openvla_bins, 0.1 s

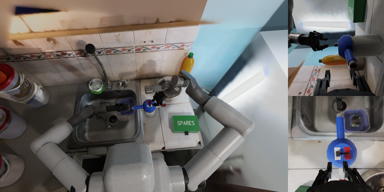R 63 42 956, -48 45 75, -14 -89 44, 24. L -115 73 998, 99 -11 4, 1 45 89, 45. Camera 1238, -2 -45 -89

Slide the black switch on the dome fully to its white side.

done
